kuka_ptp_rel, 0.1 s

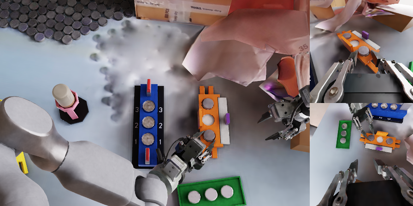R joints -77 -21 15 114 38 3 -49, 293 -298 129, -5 42 -91, 99 11 0, 49. L joints 165 80 -69 -111 -75 -24 -52, 325 -161 28, 50 -71 -50, -82 -57 0, 41. Camera 118 44 1002, 34 -7 -94, -20 -98 0

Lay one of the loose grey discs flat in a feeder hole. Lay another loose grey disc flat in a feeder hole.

R: PTP_REL {A1 0.09, A2 -0.02, A3 -0.11, A4 0.05, A5 -0.01, A6 0.06, A7 0.05}
R: GRIP(50.0)
L: PTP_REL {A1 -1.33, A2 -0.67, A3 -0.27, A4 -1.86, A5 -0.36, A6 0.59, A7 -0.44}
L: GRIP(48.3)
